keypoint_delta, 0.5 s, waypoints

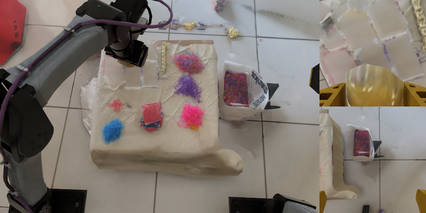R 357 424 194, 3 89 45, 100 0 -6, 93. L -93 621 360, 6 97 24, 93 3 -36, 52. Camera 716, -1 95 31, 100 1 0

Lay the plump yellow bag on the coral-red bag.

R500500500 L505448429508497498522500508
